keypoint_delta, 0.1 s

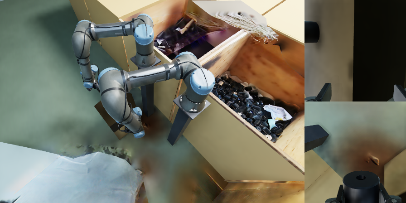R -133 1240 454, 33 93 16, -94 32 12, 47. L -486 1240 768, 56 67 -49, -50 75 44, 88. Camera 1674, 0 87 49, 100 0 0

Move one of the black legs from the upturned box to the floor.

R504566527462515495539489487 L500500500500500500500500500
